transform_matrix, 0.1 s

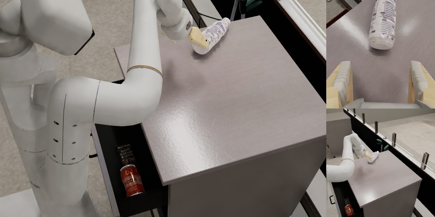R 559 119 94, 47 13 -87, 63 -74 23, 102. Camera 111 -797 1018, 22 58 -78, 93 -36 0
matrix: 0.615 0.632 0.472 0.559 0.662 -0.739 0.128 0.119 0.429 0.234 -0.872 0.094; gripper: 0.102

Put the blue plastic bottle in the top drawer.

matrix: 0.616 0.614 0.493 0.571 0.643 -0.754 0.135 0.129 0.454 0.234 -0.860 0.094
